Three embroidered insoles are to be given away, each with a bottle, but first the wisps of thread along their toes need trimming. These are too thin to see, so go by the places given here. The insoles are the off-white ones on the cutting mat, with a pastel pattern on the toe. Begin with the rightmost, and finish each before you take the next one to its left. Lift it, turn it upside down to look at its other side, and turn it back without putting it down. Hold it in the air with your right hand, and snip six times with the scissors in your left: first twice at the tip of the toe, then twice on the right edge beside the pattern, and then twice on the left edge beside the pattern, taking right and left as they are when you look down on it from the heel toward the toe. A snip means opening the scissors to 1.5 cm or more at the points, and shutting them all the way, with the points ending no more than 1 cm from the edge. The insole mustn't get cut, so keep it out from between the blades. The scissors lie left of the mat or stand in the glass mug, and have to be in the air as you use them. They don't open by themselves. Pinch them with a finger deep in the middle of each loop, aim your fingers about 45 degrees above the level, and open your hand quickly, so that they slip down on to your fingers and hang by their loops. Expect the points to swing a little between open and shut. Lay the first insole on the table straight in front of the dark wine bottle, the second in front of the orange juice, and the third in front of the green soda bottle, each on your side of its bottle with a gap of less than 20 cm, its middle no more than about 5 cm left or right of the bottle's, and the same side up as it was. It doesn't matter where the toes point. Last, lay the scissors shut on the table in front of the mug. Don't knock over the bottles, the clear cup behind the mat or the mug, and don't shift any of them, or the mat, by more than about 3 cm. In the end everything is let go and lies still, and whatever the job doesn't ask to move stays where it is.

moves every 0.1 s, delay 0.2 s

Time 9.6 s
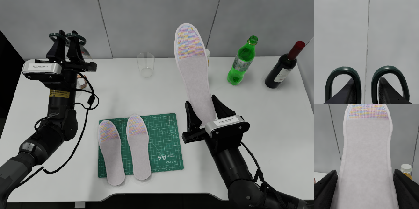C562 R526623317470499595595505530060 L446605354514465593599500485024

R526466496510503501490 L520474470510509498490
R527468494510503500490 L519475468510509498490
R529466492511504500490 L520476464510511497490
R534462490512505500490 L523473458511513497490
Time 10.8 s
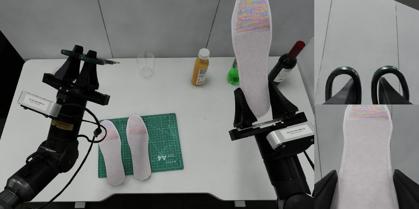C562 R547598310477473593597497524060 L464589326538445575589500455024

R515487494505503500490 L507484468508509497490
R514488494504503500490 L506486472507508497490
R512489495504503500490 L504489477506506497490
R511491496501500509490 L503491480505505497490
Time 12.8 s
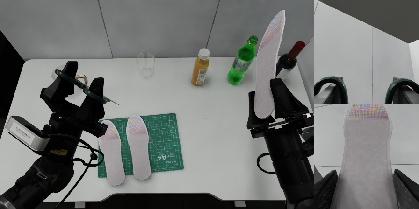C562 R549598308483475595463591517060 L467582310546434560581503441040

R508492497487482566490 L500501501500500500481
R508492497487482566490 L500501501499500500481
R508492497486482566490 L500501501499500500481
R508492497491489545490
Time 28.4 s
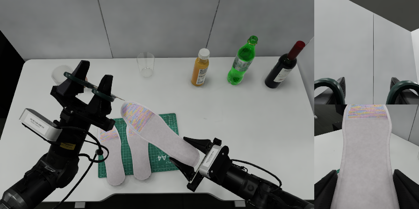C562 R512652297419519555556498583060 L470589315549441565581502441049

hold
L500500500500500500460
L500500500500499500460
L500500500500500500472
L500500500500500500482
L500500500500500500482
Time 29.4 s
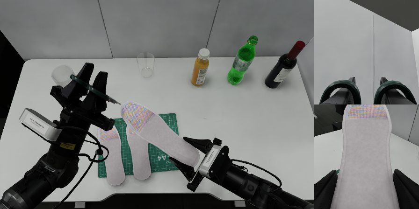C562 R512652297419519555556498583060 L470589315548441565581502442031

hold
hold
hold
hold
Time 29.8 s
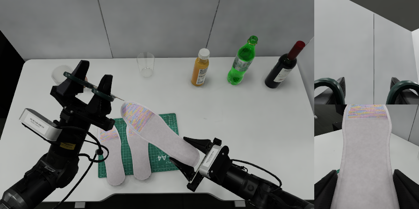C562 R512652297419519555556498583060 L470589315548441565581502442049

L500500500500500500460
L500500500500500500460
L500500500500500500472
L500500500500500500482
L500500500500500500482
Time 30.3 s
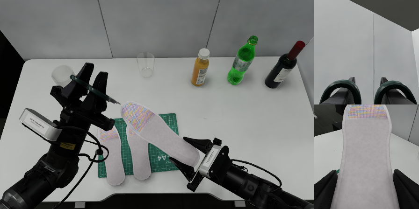C562 R512652297419519555556498583060 L470589315548441565581502442027

L500500500500500500482
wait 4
R493500498 L500500500500500500525
R486501496 L500500500500500500525
R478500495 L500500500500500500518
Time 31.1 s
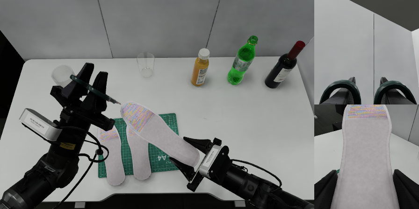C562 R512652297419519555556498583060 L470589315548441565581502442031

R476502495
R478502496
R485503497
R488501498
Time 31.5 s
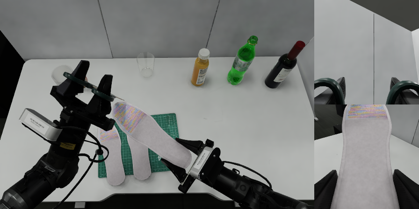C562 R505651296418518555556498583060 L470589315548441565581502442049

R490500498
R490500497
R490501497
R490501497
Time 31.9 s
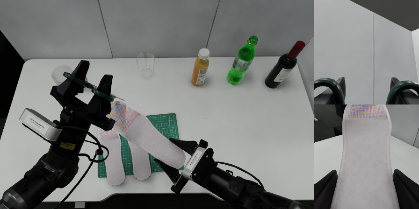C562 R502649295419517556556498583060 L470589315548441565581502442049

R490501498
R491501498
R493503498
R496504498
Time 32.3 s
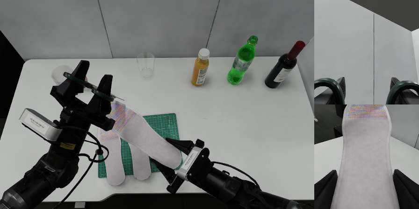C562 R499647295419517556556498583060 L470589315548441565581502442049

R497506498
R497506498
R497505498
R497505498
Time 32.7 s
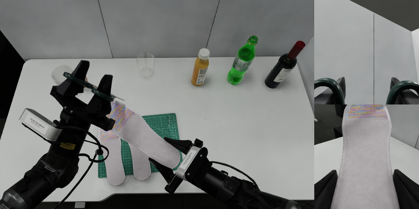C562 R499647295419518556556498583060 L470589315548441565581502442049

R498504499
R499503499
hold
hold
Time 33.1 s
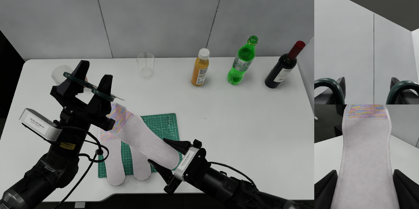C562 R498648295419519555556498583060 L470589315548441565581502442049

hold
hold
L500500500500500500460
L500500500500500500460
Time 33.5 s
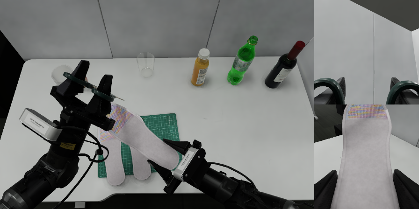C562 R498648295419519555556498583060 L470589315548441565581502442049

L500500500500500500472
L500500500500500500482
L500500500500500500482
L500500500500500500482
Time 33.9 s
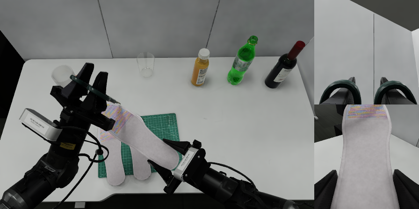C562 R498648295419519555556498583060 L470589315548441565581502442027

L500500500500500500524
L500500500500500500524
L500500500500500500519
hold
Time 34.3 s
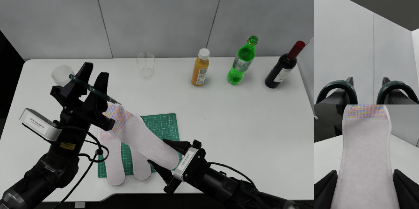C562 R498648295419519555556498583060 L470589315548441565581502442046

hold
hold
hold
L500500500500500500460
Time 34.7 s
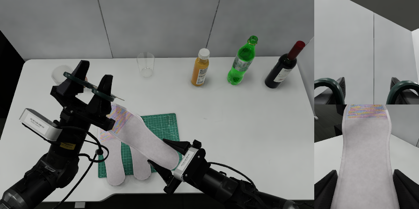C562 R498648295419519555556498583060 L470589315548441565581502442049

L500500500500500500460
L500500500500500500472
L500500500500500500482
L500499500500500500482
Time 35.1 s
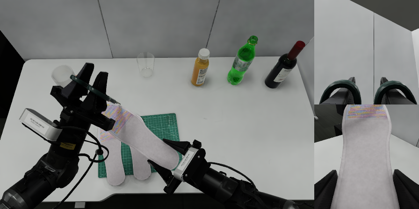C562 R498648295419519555556498583060 L470589315548441565581502442027

L500499500500500500482
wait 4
R503501507 L500500500500500500525
R506503513 L500500500500500500525
R511505520 L500500500500500500519
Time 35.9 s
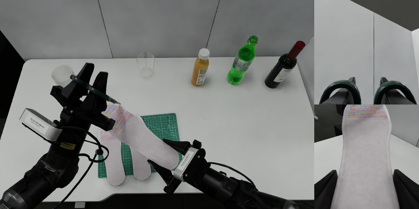C562 R498648295419519555555497583059 L470589315548442565581502442031

R513507524
R510504517
R509500515
R510497515
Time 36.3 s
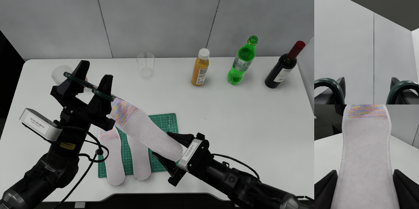C562 R502650301419519555556498583059 L470589315548442565581502442049

R510497516
R507495513
R506493511
R505493511
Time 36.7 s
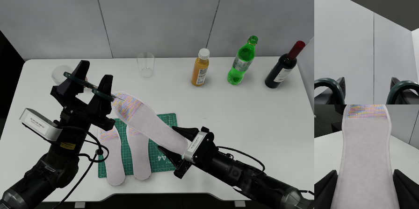C562 R505651305419520555556498583059 L470589315548442565581502442049

R505493510
R505493510
R505493510
R505493510
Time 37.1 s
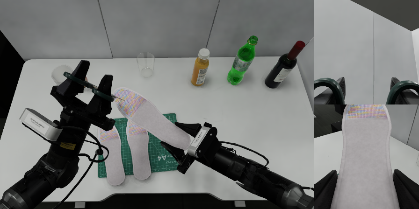C562 R507650308419520555555498583059 L470589315548442565581502442049

R503494508
R501495505
R500495504
R501495504
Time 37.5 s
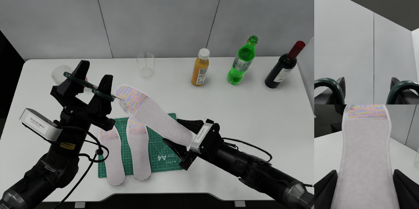C562 R508649309418520554555498583059 L470589315548442565581502442049

R501495504
R501495504
R500496503
R500497502
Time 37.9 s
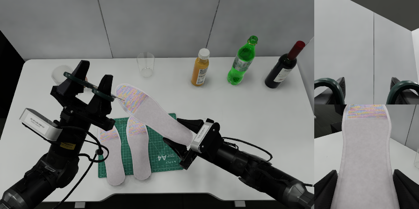C562 R508649310419520555555498583059 L470589315548442565581502442049

hold
hold
hold
hold
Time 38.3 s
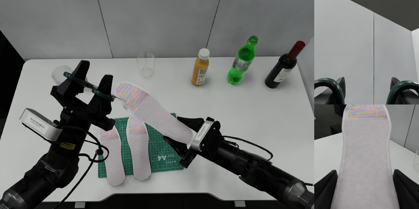C562 R508648310419519555556498583059 L470589315548442565581502442049

L500500500500500500460
L500499500500500500460
L500500500500500500472
L500500500500500500482
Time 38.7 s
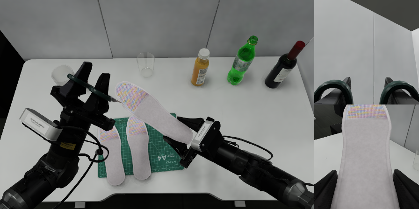C562 R508648310419519555556498583059 L470589315548442565581502442027

L500499499500500500482
L500500500500500500482
L500500500500500500525
L500499499500500500525
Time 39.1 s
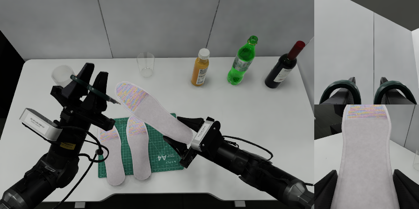C562 R508648310419519555556498583059 L470589315548442565581502442026

L500500500500500500518
L500500500
hold
hold
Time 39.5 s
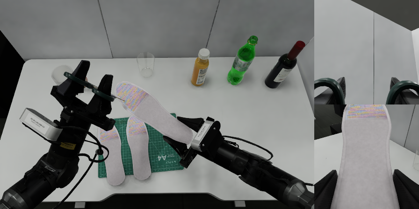C562 R508648310419519555556498583059 L470589315548442565581502442049

hold
L499500499501500500460
L499500500501500500460
L500499499500500500472
L500500500500500500481
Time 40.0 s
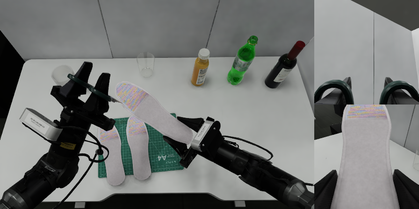C562 R508648310419519555556498583059 L470589315548442565581502442027

L499500500500500500482
L500500499500500500482
L500500500
L500500500
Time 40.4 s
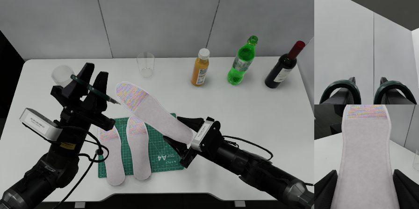C562 R508648310419519555556498583059 L470589315548442565581502442026

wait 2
R506506506
R511511512499500499490
R517520517499501498490
R520527518498501496490
R523532519498502495490
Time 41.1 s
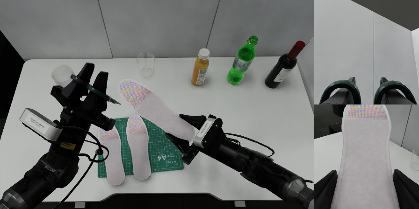C562 R511650314419520556556497583059 L470589315548442565581502442026

R524536516497503494490
R524538513497503493490
R524538512497503492490
R517527507498502494490
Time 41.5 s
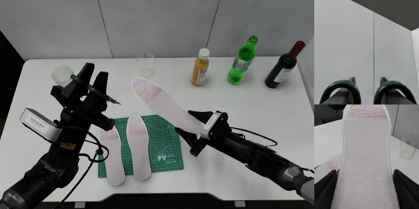C562 R519661321423526558560497580059 L470589315548442565581502442026

R518527505497502494490
R522530504497502494490
R526536505496502494490
R519529502497501495490
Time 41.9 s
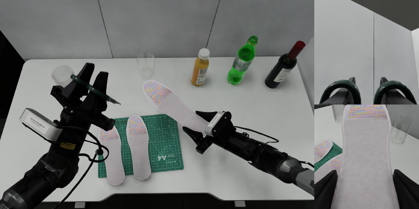C562 R526669324427532560563496578059 L470589315548442565581502442026

R520527501497502496490
R524528501496503496490
R530532502495504495490
R521524500496502496490
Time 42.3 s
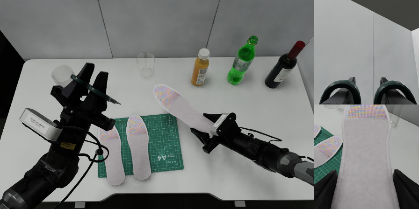C562 R534679327431538562565497575059 L470589315548442565581502442026

R524518501498504497490
R530514504498507498490
R537514507498510498490
R540513507498511499490
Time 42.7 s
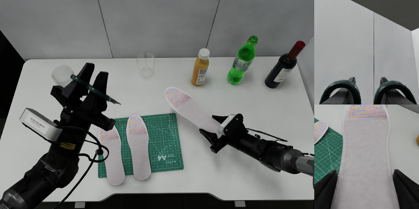C562 R543685329436543564570497572059 L470589315548442565581502442026

R541511505498512499490
R542509505499512499490
R529507502499508499490
R530507500499508499490
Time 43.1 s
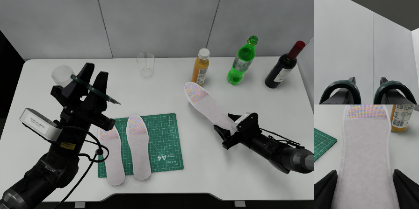C562 R558688332447544572580497560059 L470589315548442565581502442026

R533508499499509500490
R540508499498512500490
R529507498498508500490
R529507495498508499490
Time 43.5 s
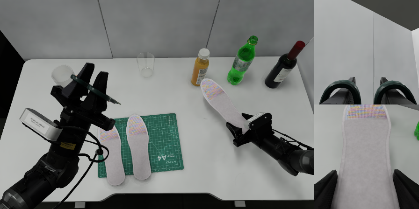C562 R570689333456545578586497550059 L470589315548442565581502442026

R533508494498510499490
R540508494498512499490
R528507494499508500490
R529507492499509500490
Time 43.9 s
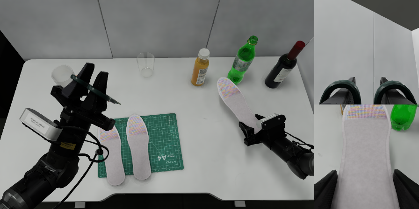C562 R581691333466546582592497540059 L470589315548442565581502442026

R532507490499510500490
R538508488498512500490
R527507490498509500490
R527507488498509500490
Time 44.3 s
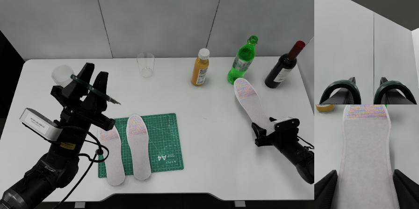C562 R593692331477546585596497528059 L470589315548442565581502442026

R530508486498510500490
R537508483498512500490
R526507486499508500490
R525510485499508500490
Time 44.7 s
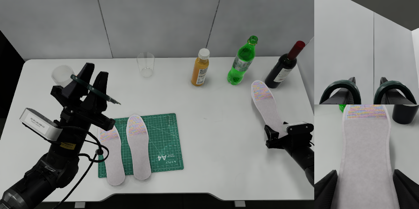C562 R603694328486547587598497517059 L470589315548442565581502442026

R526513484499509501490
R524513485499509501490
R515522490499506501490
R507530495499504500490
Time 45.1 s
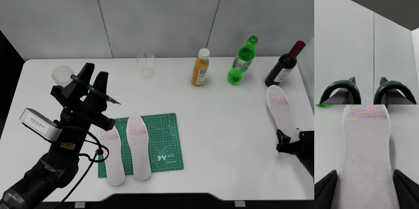C562 R614697323497548588600498505059 L470589315548442565581502442026

R503530498
R502524500
R501517500
R500514501
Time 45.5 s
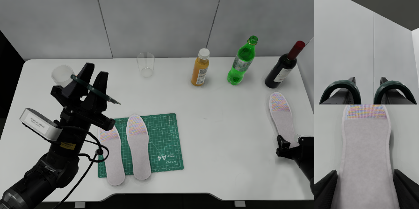C562 R616706321499549587600499502059 L470589315548442565581502442026

R500508501501500499514
R500503500501500499513
R499501500500500499511
hold
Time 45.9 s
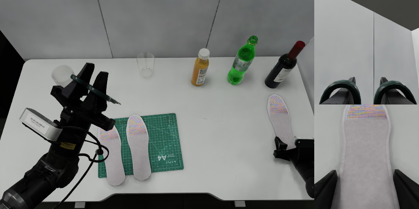C562 R616710322499549587600499502070 L470589315548442565581502442026

hold
hold
R499491498
R499482498
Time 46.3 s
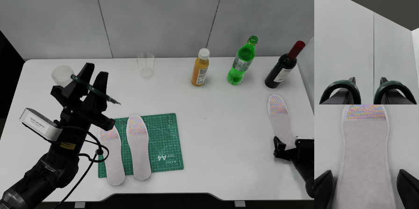C562 R617710322500549587600498501071 L470589315548442565581502442026

R494469503501500500505
R489462507501500499505
R479470516501500498505
R472481523501501497500
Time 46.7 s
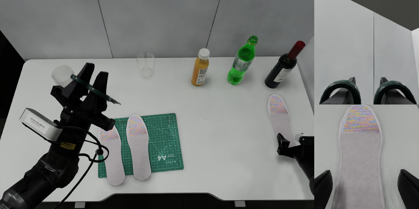C562 R617701324502546589600495500075 L470589315548442565581502442026

R475490523501502497500
R473493521501504496500
R470493520502504496500
R472494517501503496500
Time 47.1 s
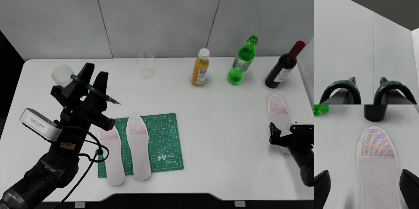C562 R608696332503544590600492500077 L470589315548442565581502442026

R470495513501504496500
R465495511501504495500
R470496508500503496500
R469497502500504496500
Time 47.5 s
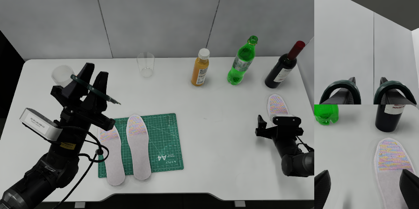C562 R597695338508542590599487497077 L470589315548442565581502442026

R465497499499504496500
R468497497499503496500
R468499492499503496500
R466499488498503496500
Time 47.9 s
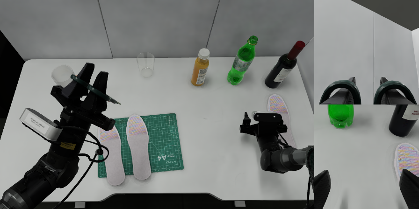C562 R587694340512543590598483495077 L470589315548442565581502442026

R469499487498503497500
R469501484498503497500
R467501483498503497500
R470500485498502497500
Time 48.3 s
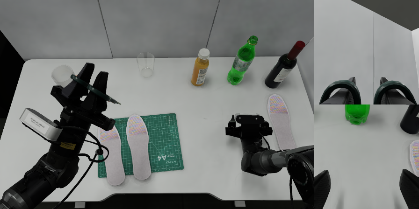C562 R575695337517545588597478492077 L470589315548442565581502442026

R467499492500500499500
R462497499
R458497502502497501500
R457497502502496502500
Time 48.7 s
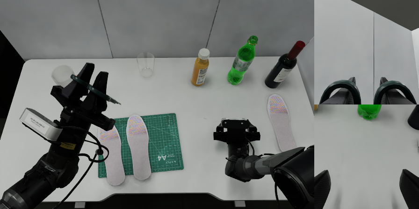C562 R563695334518545587597476492077 L470589315548442565581502442026

R457499500502496502500
R455498500502496503500
R468498500501497502500
R469499498501497502500
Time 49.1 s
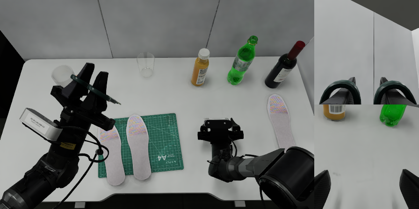C562 R551694334514543589597477495077 L470589315548442565581502442026

R464500495501497502500
R456500493501496503500
R468499495501497502500
R469499492500497503500
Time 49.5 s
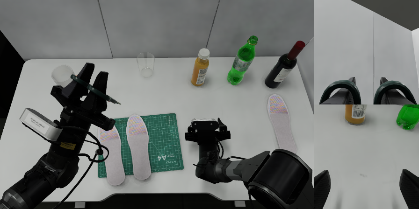C562 R538694334510542590598480499077 L470589315548442565581502442026

R466500489500496503500
R458500487500496503500
R469500490500497502500
R470501488500497502500
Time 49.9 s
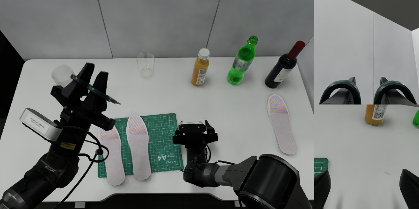C562 R527694332505542590599483502077 L470589315548442565581502442026

R467501485499496503500
R461501481499496504500
R470501486499496503500
R471502483499497502500
